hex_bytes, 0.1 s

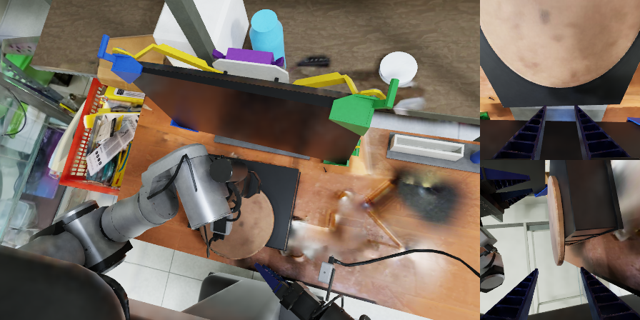R -105 787 -49, -72 17 67, 13 98 -12, 61. L -145 745 153, 4 98 17, -97 0 24, 41. Camera 854, -19 95 25, 98 20 0

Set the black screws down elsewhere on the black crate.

7F37FB893800800800A567AB8B28728767D2833CF9
